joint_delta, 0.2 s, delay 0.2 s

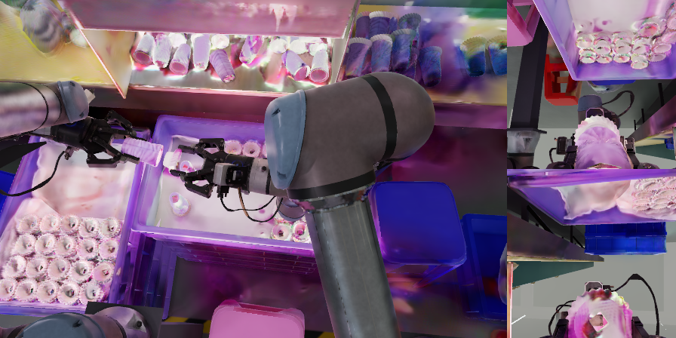R joints 111 -28 112 -259 -28 -4, 390 232 65, 14 99 -3, -99 14 0, 56. L joints 106 -65 117 -94 -149 142, 403 323 82, -12 -93 -34, 99 -13 0, 42. Camera 72 3 751, 41 7 -91, 9 -100 -4

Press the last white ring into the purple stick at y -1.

R533488472534466506460 L500500500500500500459
